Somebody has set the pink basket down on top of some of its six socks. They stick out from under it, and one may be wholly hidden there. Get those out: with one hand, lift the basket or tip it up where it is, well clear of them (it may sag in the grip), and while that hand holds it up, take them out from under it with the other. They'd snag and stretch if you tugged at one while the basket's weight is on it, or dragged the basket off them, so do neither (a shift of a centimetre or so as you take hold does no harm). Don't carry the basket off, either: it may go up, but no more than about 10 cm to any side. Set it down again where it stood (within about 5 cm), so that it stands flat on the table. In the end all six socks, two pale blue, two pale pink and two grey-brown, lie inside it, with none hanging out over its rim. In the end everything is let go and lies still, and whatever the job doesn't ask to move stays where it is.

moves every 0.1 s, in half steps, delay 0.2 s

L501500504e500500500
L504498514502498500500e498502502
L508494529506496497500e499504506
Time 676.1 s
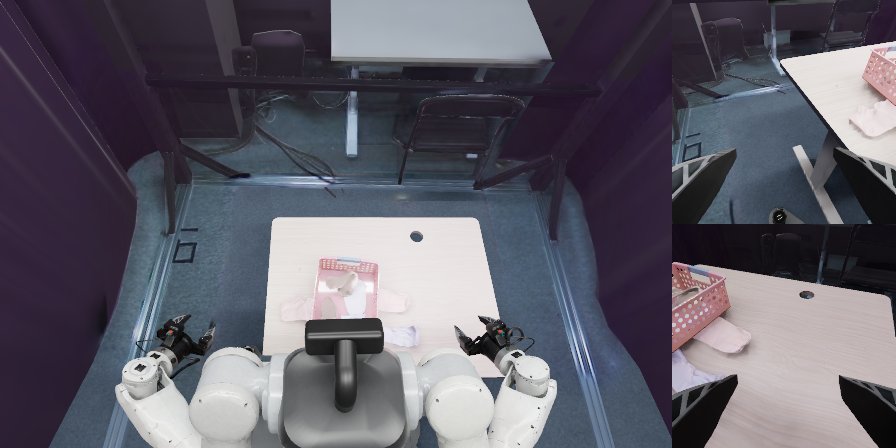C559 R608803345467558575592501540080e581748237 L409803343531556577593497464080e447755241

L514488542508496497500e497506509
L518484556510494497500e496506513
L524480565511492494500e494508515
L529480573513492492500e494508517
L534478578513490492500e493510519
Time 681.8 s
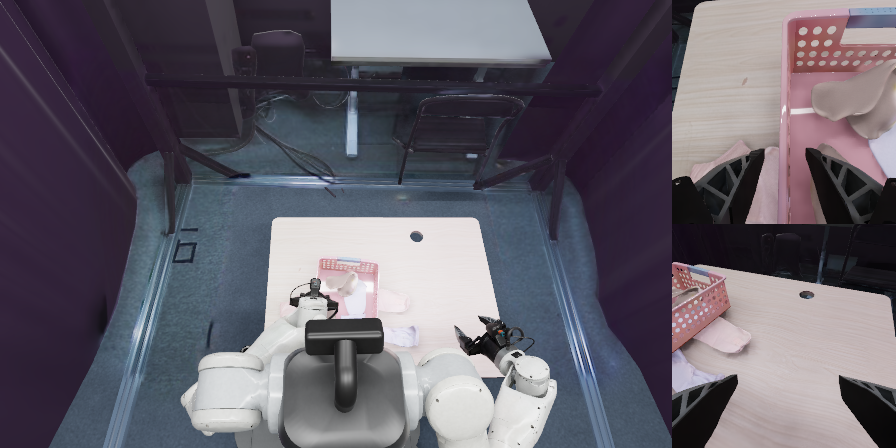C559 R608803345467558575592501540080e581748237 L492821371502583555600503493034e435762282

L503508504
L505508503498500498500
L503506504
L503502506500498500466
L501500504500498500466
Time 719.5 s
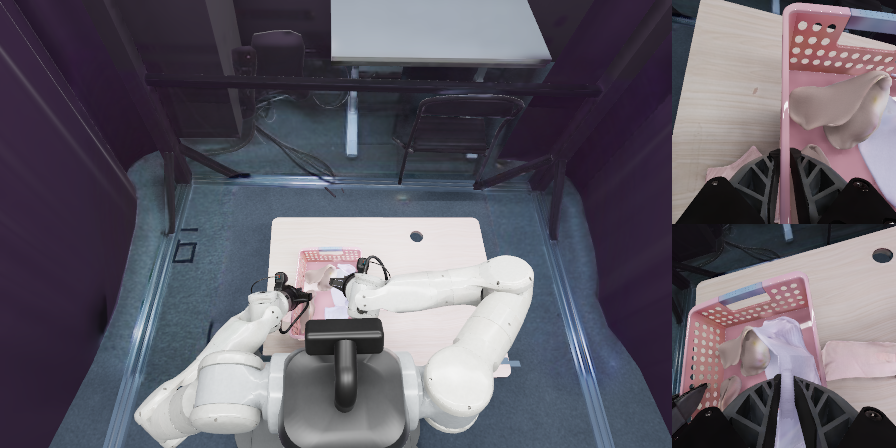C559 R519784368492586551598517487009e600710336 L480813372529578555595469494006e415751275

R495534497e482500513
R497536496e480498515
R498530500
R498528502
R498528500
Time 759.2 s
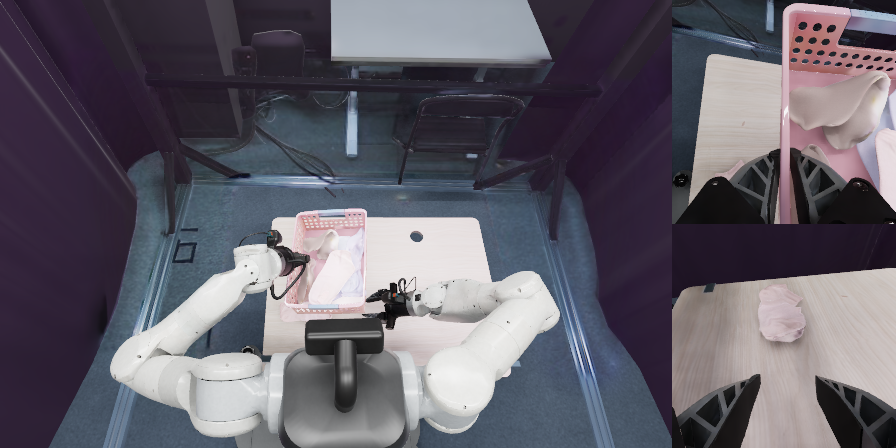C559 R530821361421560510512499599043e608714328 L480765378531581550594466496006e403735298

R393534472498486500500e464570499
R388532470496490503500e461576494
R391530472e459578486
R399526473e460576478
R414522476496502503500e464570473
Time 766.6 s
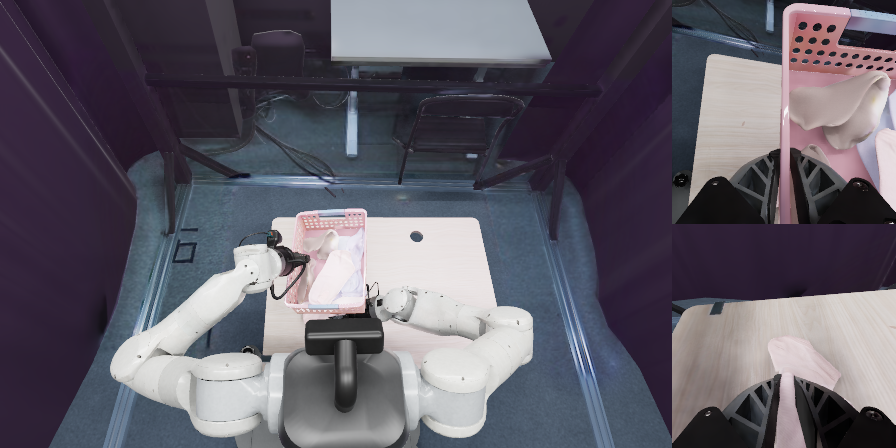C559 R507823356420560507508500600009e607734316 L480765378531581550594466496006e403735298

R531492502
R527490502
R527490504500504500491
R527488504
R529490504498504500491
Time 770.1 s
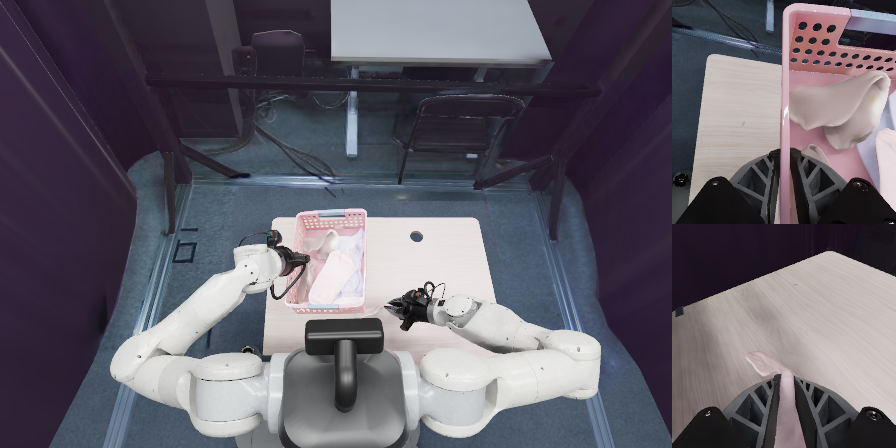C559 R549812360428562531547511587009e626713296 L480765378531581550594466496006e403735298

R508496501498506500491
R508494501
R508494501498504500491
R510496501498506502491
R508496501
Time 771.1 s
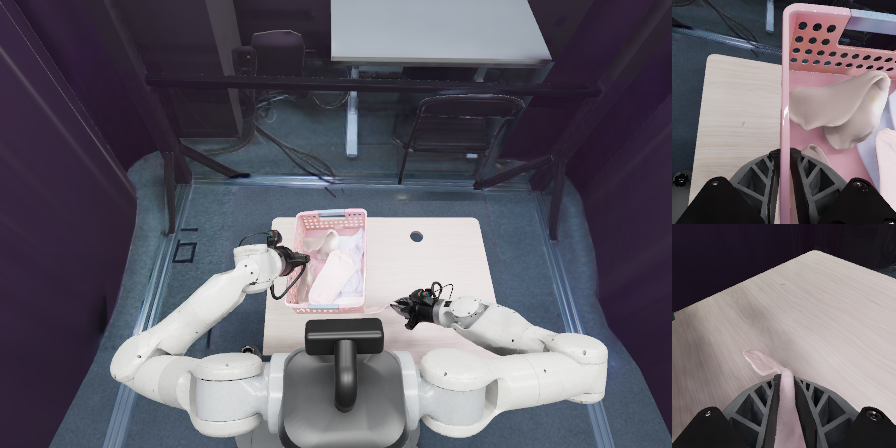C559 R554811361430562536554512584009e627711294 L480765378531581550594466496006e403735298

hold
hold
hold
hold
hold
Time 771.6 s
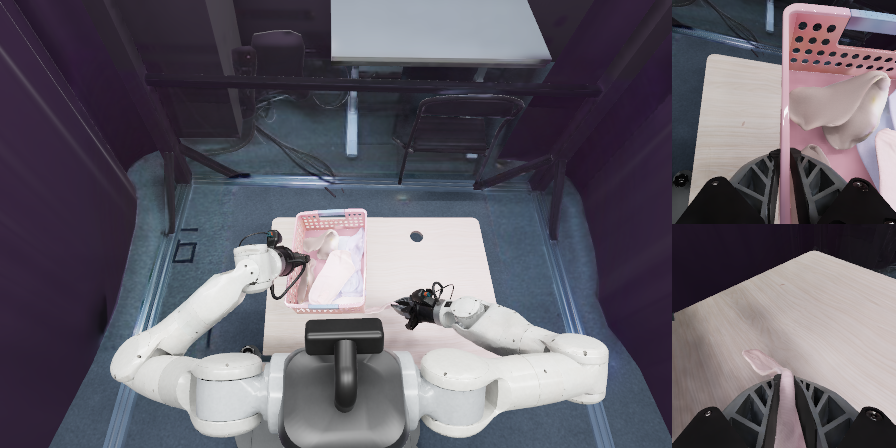C559 R554810361430562536554512583009e627711294 L480765378531581550594466496006e403735298

hold
hold
hold
hold
hold
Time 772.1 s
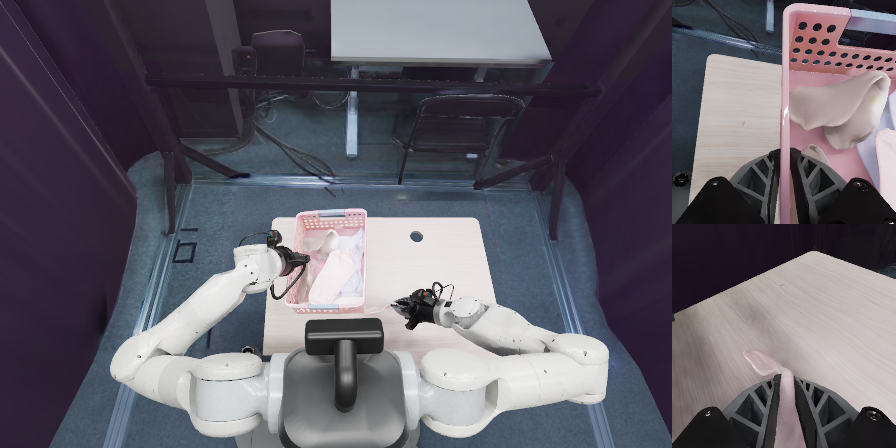C559 R554810361430562536554512583009e627710294 L480765378531581550594466496006e403735298

hold
hold
hold
hold
hold
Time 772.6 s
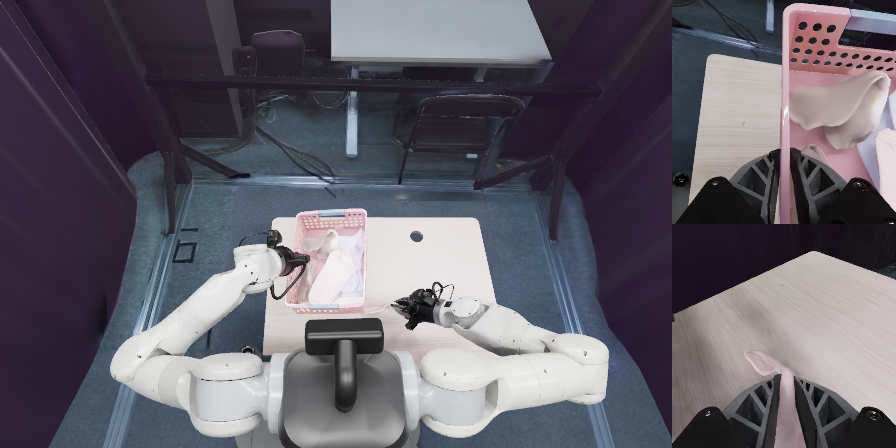C559 R554810361430562536554512583009e627710294 L480765378531581550594466496006e403735298

hold
hold
hold
hold
hold
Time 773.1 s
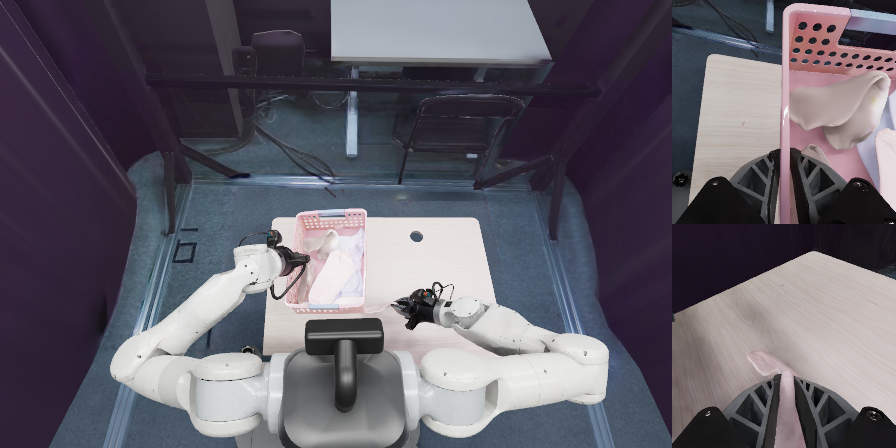C559 R554810361430562536554512583009e627710294 L480765378531581550594466496006e403735298

hold
hold
hold
hold
hold
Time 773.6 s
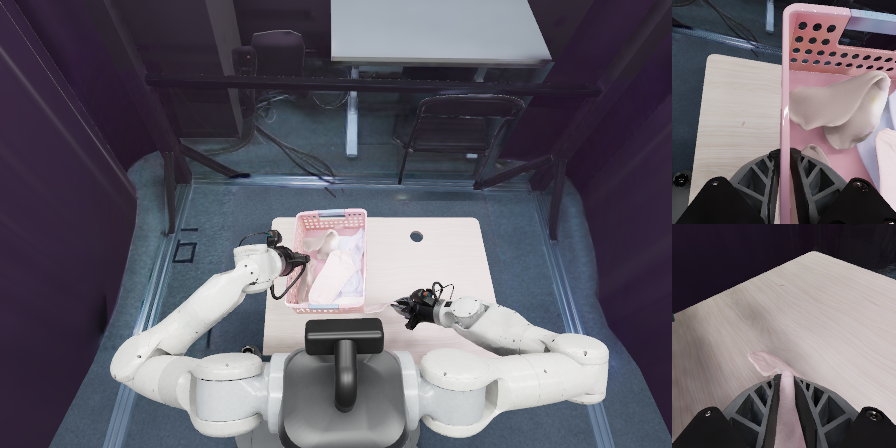C559 R554810361430562536554512583009e627710294 L480765378531581550594466496006e403735298

hold
hold
hold
hold
hold
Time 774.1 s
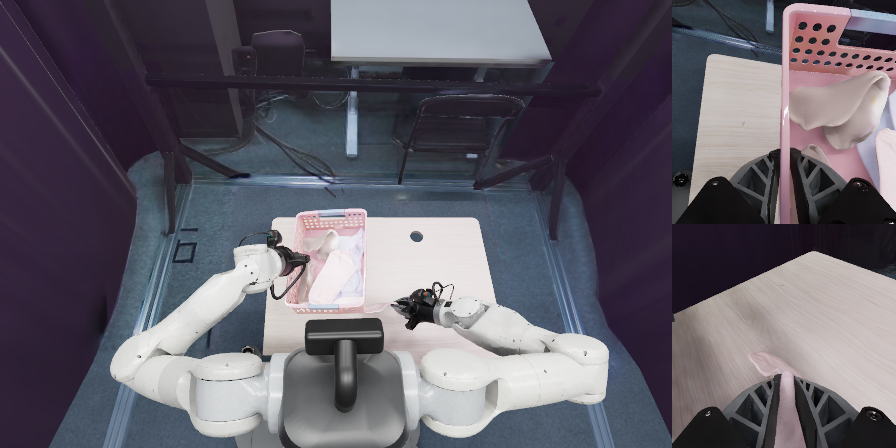C559 R554810361430562536554512583009e627710294 L480765378531581550594466496006e403736297

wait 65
R504498501498504500491 L502512498
R509496503498508500491 L506524497500500502495
R510496502498510498491 L509532493
R510496501496510499491 L509532493498500502495
R508496499496508501491 L507530495
R510496501498508500491 L507528495500500502495e500500500
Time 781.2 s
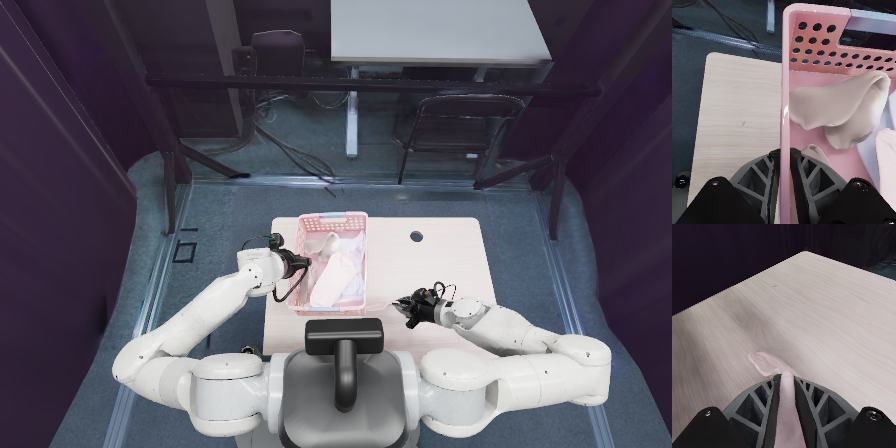C559 R556809362433563539559514579009e628709293 L481770377530581551595468495006e404737297

R510496501498508500491 L507530495e500500500
R510496501498508500491 L505532495499500504495
R510496501498508498491 L505532495499500504495
R508496501498508498491 L507528495
R508494501498508500491 L507528495500500502495
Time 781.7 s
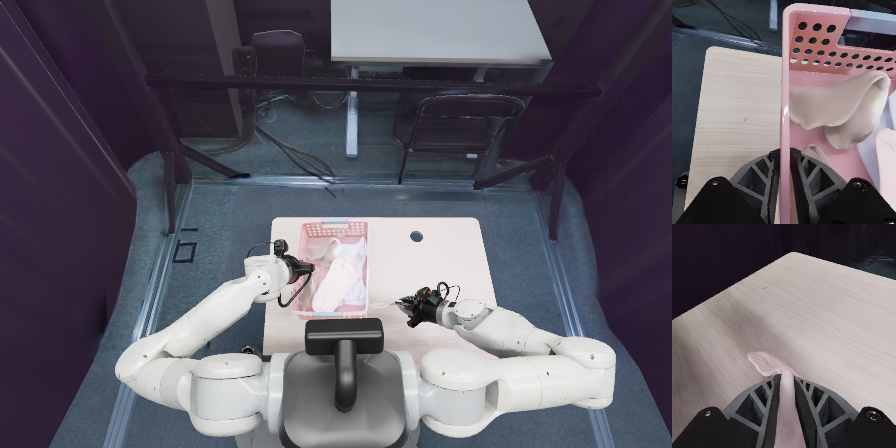C559 R558808362436564543565515575009e628707291 L482777376528581551595470495006e405739296

R510496501496508501491 L507530495
R510496501496510501491 L509532493500500502495
R510494502498510500491 L507534493501500504495
R508496501498508498491 L509530493
R508496501498508498491 L509528495498500502495
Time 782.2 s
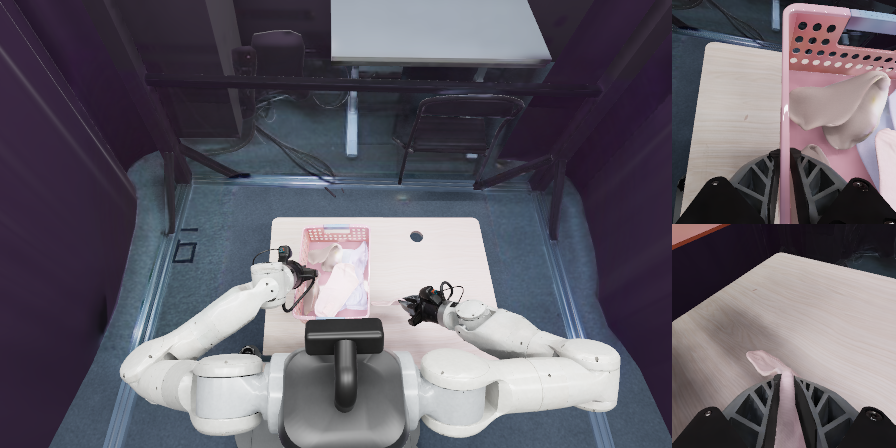C559 R560807363439564546570517569009e629706290 L483783376526581553596473495006e407741295

R508494501498508500491 L507530495
R510494501498508500491 L507532495501500504495
R510496501498508500491 L507532493
R508496501498508500491 L509528493
R508496501496508499491 L507528495500500502495
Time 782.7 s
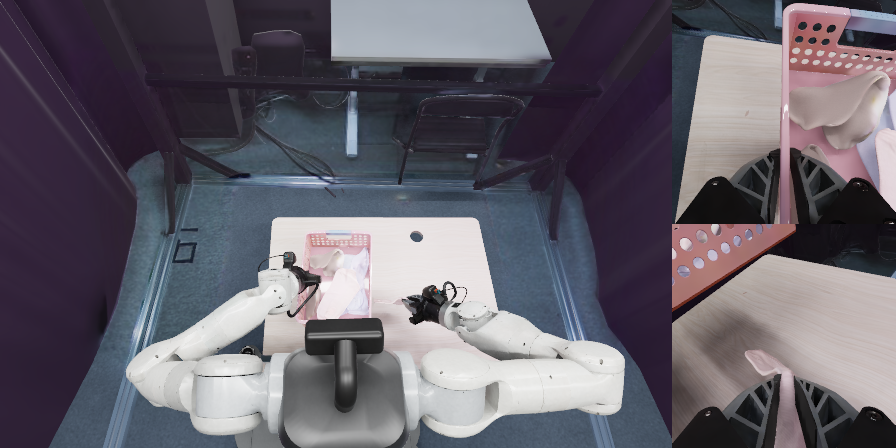C559 R562805363442565549575518564009e629704288 L485790375524581553597475495006e409743294

R508496501496508499491 L507530495
R509492503498508500491 L511532492500502502495
R509492503498508500491 L509532493499500504495
R509494503498508500491 L507528493
R507494503498508500491 L507528495500500502495
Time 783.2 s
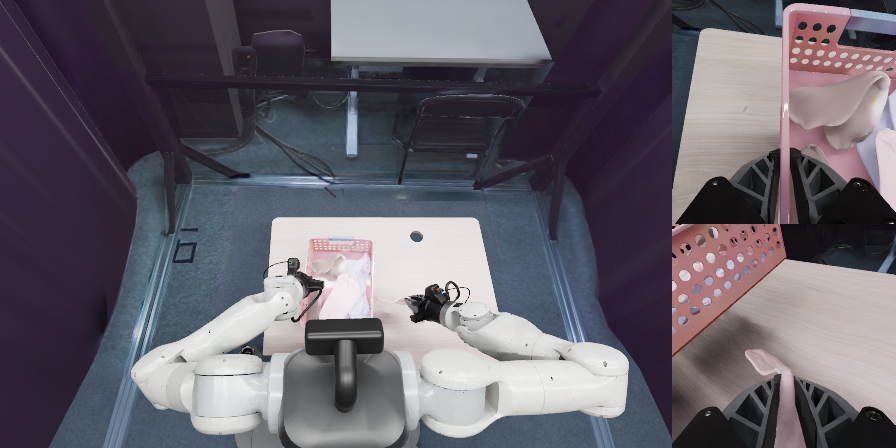C559 R565804363447567552580520557009e629702287 L487797374522582554597478494006e411746293

R507494503498508500491 L507530495503500504495
R507492503498508500491 L509532493
R507492503498510498491 L509532493498502502495
R507492503498508498491 L505528495
R504492501498508500491 L507528495500500502495
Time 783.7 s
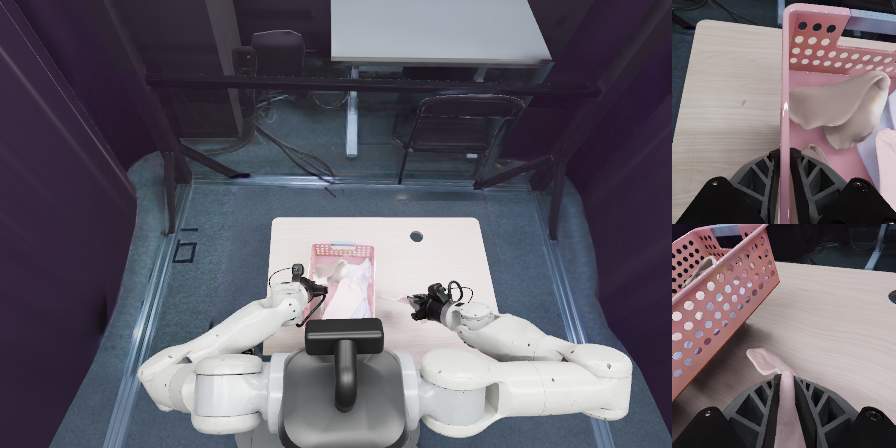C559 R566803364450568554584521550009e629701286 L488804373520581555598480494006e413748293

R505492505498508500491 L507530495501500504495
R503490504498508500491 L511532492
R505490503500508500491 L509530495500500502495
R502492502498508500491 L507528495
R503492504498508500491 L507530493500500502495
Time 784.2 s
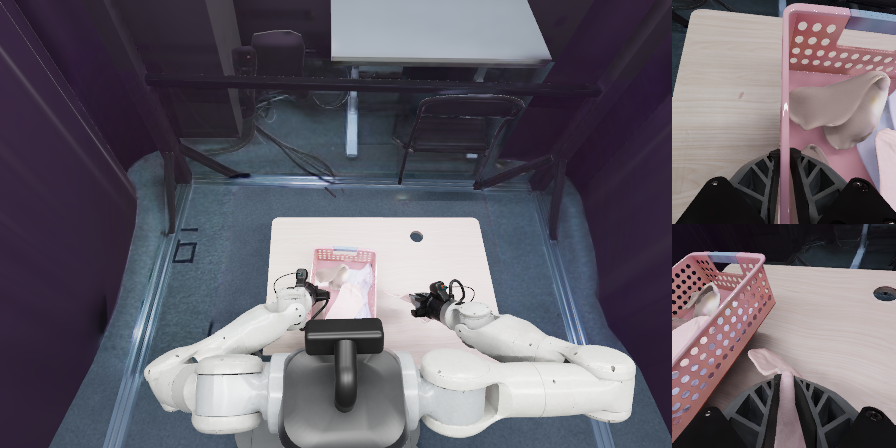C559 R568801365455569557588521543009e630699285 L490811373517582555598483494006e416750293

R499488504498508500491 L507530493501500504495
R499488504498508500491 L509530493
R499488504498508500491 L509528493500500502495
R501490504498508500491 L505526495
R498494502 L505518495
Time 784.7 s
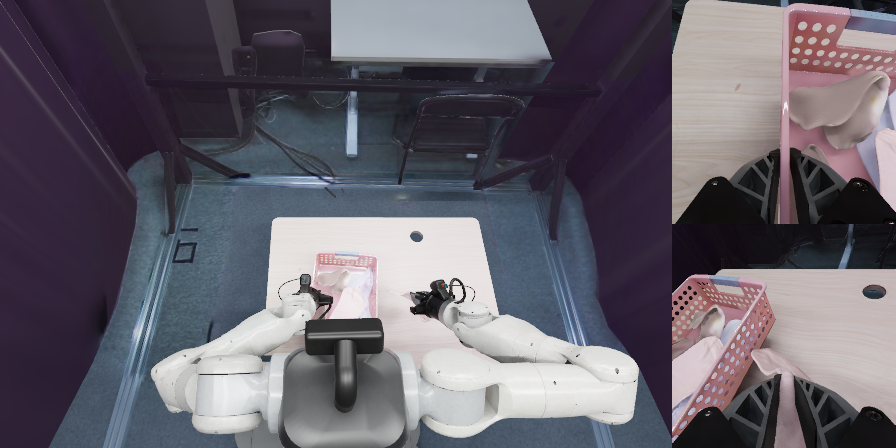C559 R568799365459570559590523536009e630699284 L491817372516581556599485494006e418752293

R498494502500504498491 L503516495500502502495
R497490505498506498491 L506518497
R493488505498506500491 L505520495
R495488505 L504516497
R496492503500504500491 L504516497500500502495
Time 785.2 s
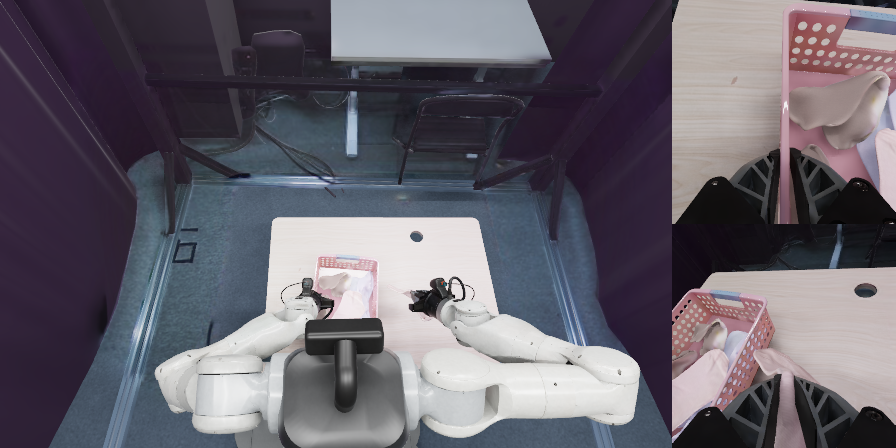C559 R567797366463571560593523531009e630698284 L492822372515581556599487493006e420753293

R499492504500506500491 L504514497
R494492503 L503512495
R494492503500504500491 L502512498
R496492503498504500491 L504512497
R494492503498504502491 L502512498
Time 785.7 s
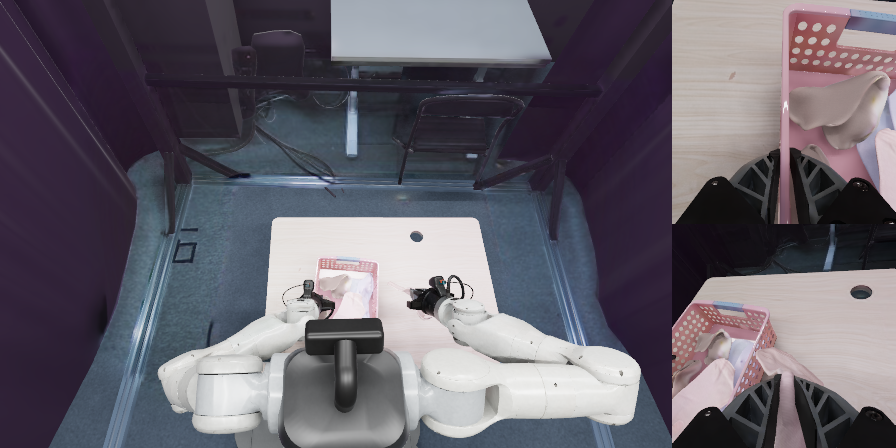C559 R567795367466571561594523526009e630698284 L493825371514581556599488493006e421754293

R497492505 L502510498
R497492505500504500491 L502510498
R497490505500506500491 L504510497
R494492503498504500491 L502512498
R494492503498504500491 L502512498
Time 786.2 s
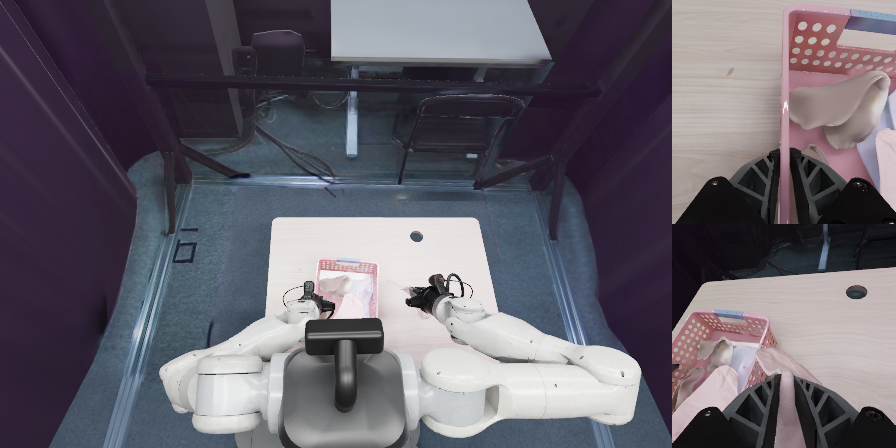C559 R566794367468572562595523522009e630698284 L493827371514581556599488493006e422754293

R495492505 L501512496
R492492503500504500491 L501512496
R494494503 L501510496
R492496501 L501508494
R498498502 L499506494
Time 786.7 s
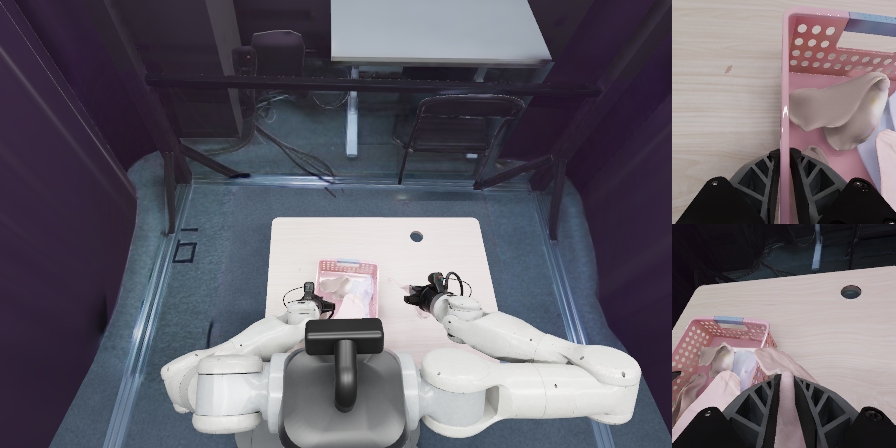C559 R566792368471573562596523518009e630698284 L493829372514581557599487493006e422755293

L499506496
L499504496
L499504496
L499504496
L499504496
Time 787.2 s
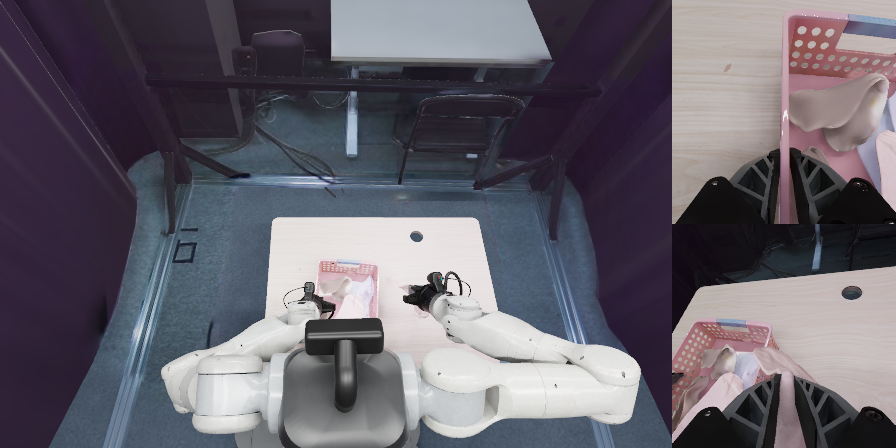C559 R565792368471573562596523518009e630698284 L493829372515581557599487493006e423755293

L499504496
L499504496
L499504496
L499504496
L499504496
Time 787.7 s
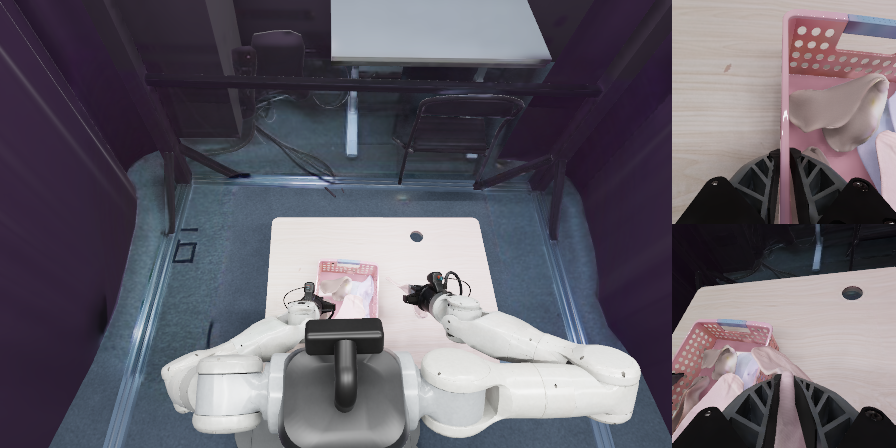C559 R565792368470572562595524518009e630698284 L493829372515581557599487493006e423755293

L499504496
L499504496
L499504496
L499504496
L499504496
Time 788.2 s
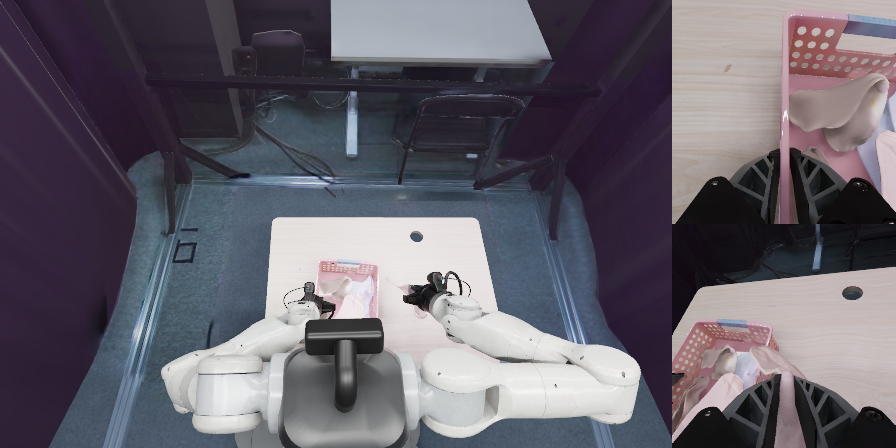C559 R565792368470572562595524518009e630698284 L493829372515581557599487493006e423755293

L499504496
L499504496
L499504496
L499504496
L499504496
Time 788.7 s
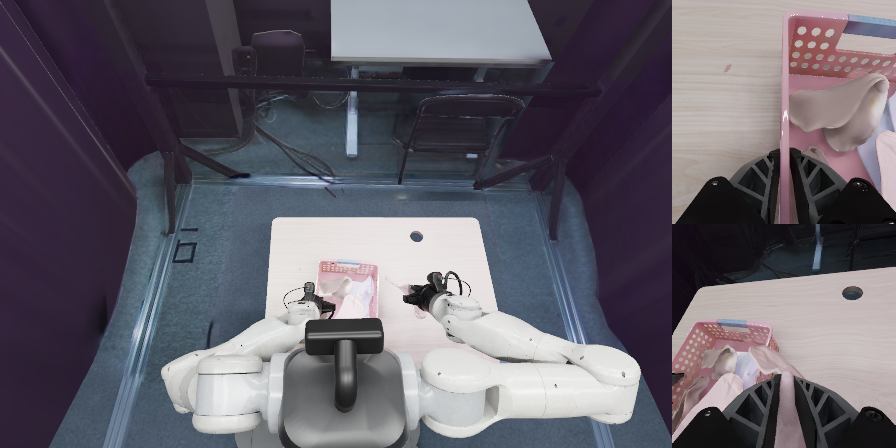C559 R565792368470572562595524518009e630698284 L493829372515581557599487493006e423755293

L499504496
L499504496
L499504496
L499504496
L499504496
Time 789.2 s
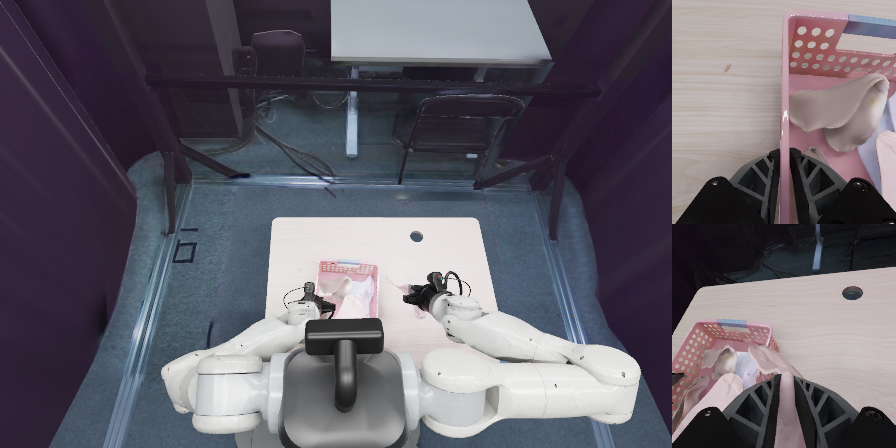C559 R565792368470572562595524518009e630698284 L493829372515581557599487493006e423755293

L499504496
L499504496
L499504496
L499504496
L499504496
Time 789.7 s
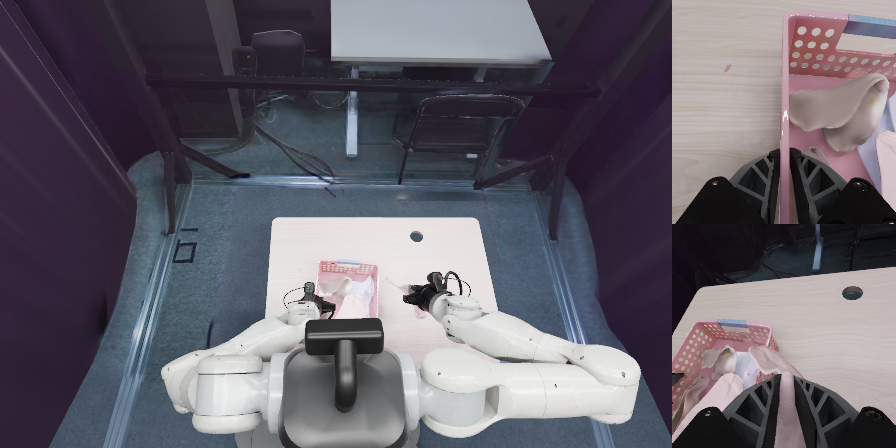C559 R565792368470572562595524518009e630699285 L493829372515581557599487493006e423755293

L499504496
L499504496
L499504496
L499504496
L499504496
L499504496
L499504496
L499504496
L499504496
L499504496
L499504496
L499504496
L499504496
L499504496
L499504496
L499504496
L499504496
L499504496
L499504496
L499504496
L499504496
L499504496
L499504496
L499504496
L499504496
L499504496
L499504496
L499504496
L499504496
L499504496
L499504496
L499504496
L499504496
L499504496
L499504496
L499504496
L499504496
L499504496
L499504496
L499504496
L499504496
L499504496
L499504496
L499504496
L499504496
L499504496
L499504496
L499504496
L499504496
L499504496
L499504496
L499504496
L499504496
L499504496
L499504496
L499504496
L499504496
L499504496
L499504496
L499504496
L499504496
L499504496
L499504496
L499504496
L499504496
L499504496
L499504496
L499504496
L499504496
L499504496
L499504496
L499504496
L499504496
L499504496
L499504496
L499504496
L499504496
L499504496
L499504496
L499504496
R488500500498502500491 L499504496
R475502498498506502491 L499504496
R463502497498506502491 L499504496
R463504495496506503491 L499504496
R469504495499504504491 L499504496
R471502496498506502491 L499504496
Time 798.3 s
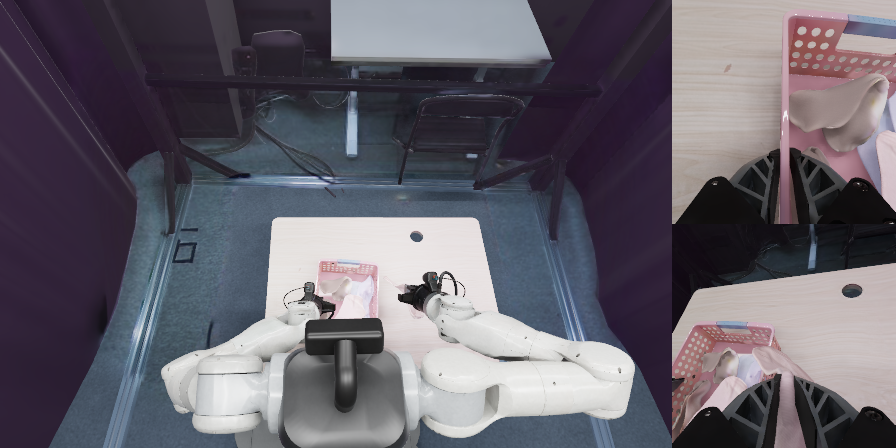C559 R561792368473574562596524513009e629701287 L493829372515581557599487493006e423755293

R471506494496508501491 L499504496
R461502496499506504491 L499504496
R461502496499506504491 L499504496
R469504495 L499504496
R469504495496504503491 L499504496
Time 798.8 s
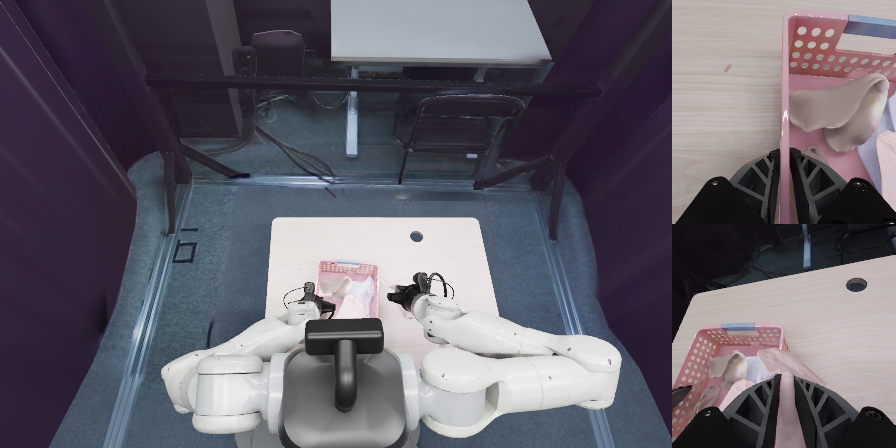C559 R554793368477574563597525506009e628707292 L493829372515581557599487493006e423755293

R469504495496508503491 L499504496
R463502495499506504491 L499504496
R463504495499506504491 L499504496
R471504494 L499504496
R469504495496504503491 L499504496
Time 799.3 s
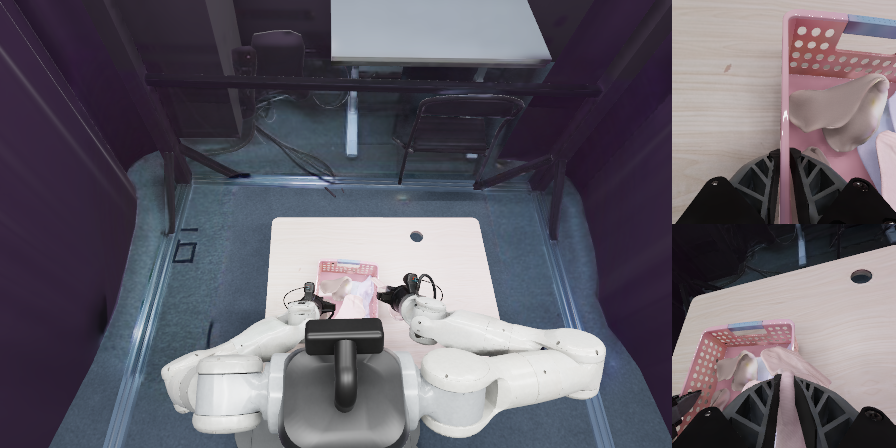C559 R548794368479575563596527500009e626712297 L493829372515581557599487493006e423755293

R469504495496506503491 L499504496
R463502497498506502491 L499504496
R465502497498508502491 L499504496
R469502497498506502491 L499504496
R471504496498506502491 L499504496
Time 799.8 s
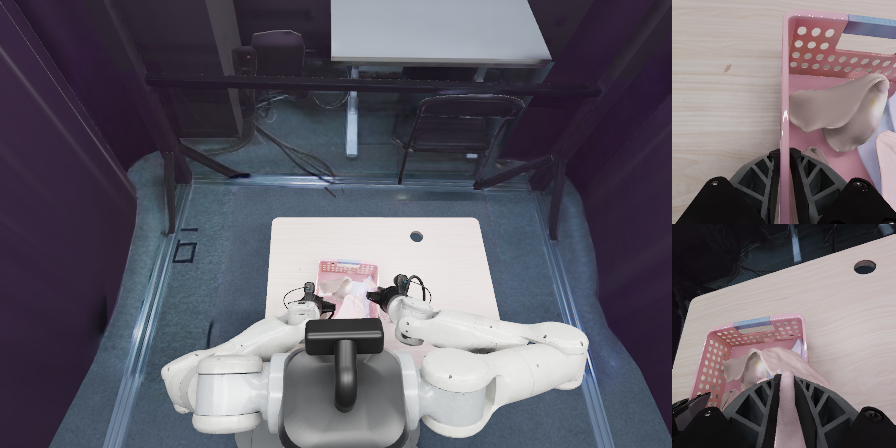C559 R541795367483576563596528493009e622719303 L493829372515581557599487493006e423755293

R471506498498506502491 L499504496
R467506499498506502491 L499504496
R467506499498508502491 L499504496
R471504498498506502491 L499504496
R473510498498504502491 L499504496
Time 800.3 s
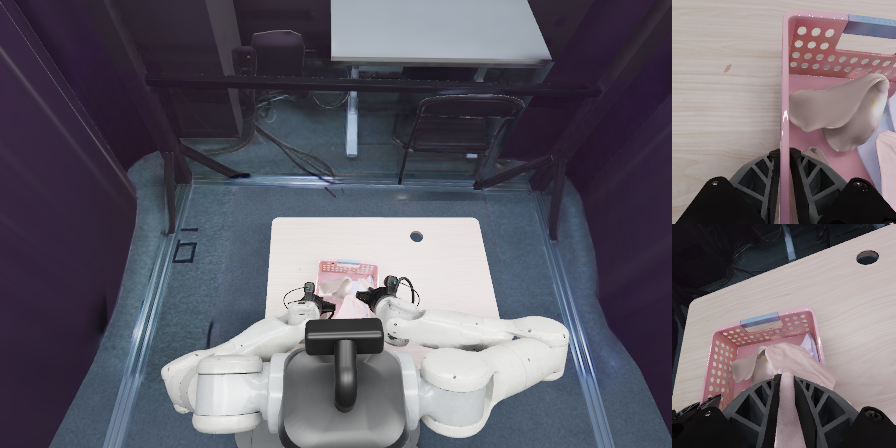C559 R534796366486577563595529486009e617726308 L493829372515581557599487493006e423755293

R476514500498506502491 L499504496
R475518498498506502491 L499504496
R473520496498504502491 L499504496
R481518495 L499504496
R487520496498502500491 L499504496
